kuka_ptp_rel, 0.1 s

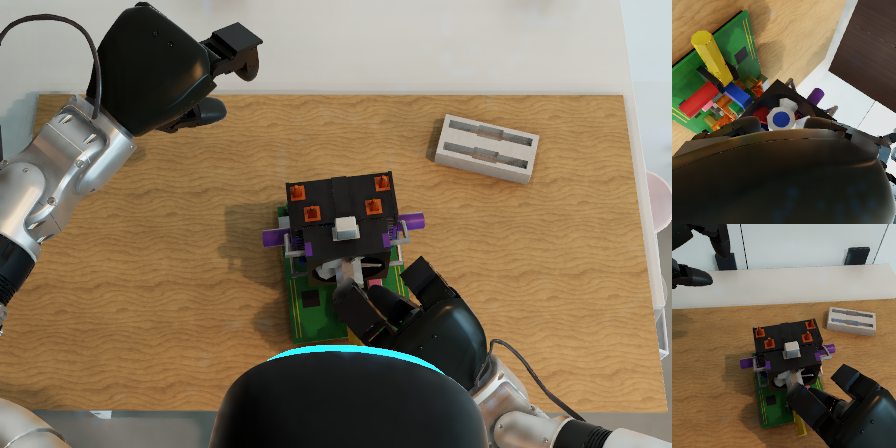R joints -24 -40 81 0 -60 32 -70, 244 5 118, 58 68 -45, -13 62 77, 34, tips -31 62 136, -30 103 127, -56 40 57. L joints -45 64 -44 8 19 -14 13, 379 129 226, 41 -39 -82, 56 -60 57, 28, tips 2 65 132, 5 100 134, 43 42 57. Camera 0 0 859, 38 4 -92, 9 -100 -1

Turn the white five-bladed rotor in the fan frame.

R: PTP_REL {A1 0.56, A2 -0.68, A3 0.13, A4 -1.01, A5 -0.37, A6 0.46, A7 0.07}
R: GRIP(42.0)
L: GRIP(33.2)
